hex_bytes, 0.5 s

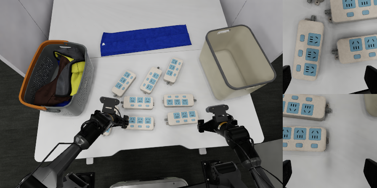R 301 843 204, -5 89 45, 99 -1 13, 99. L -142 838 216, 4 95 31, 98 2 -18, 99. Camera 1004, -2 93 37, 100 2 0

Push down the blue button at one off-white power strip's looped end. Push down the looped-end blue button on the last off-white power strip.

7EB80080A7F47F680701061B5B47208398A877C001
